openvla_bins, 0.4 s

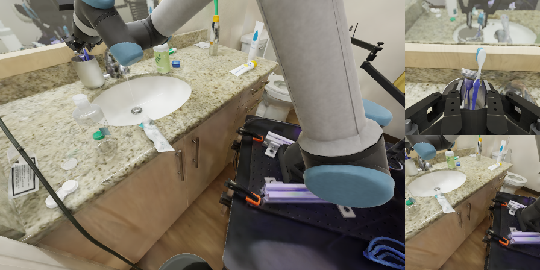R -432 -318 591, -65 6 76, 62 -54 57, 28. Camera 358, 4 -70 -71

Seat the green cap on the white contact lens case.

150 118 75 111 143 122 128
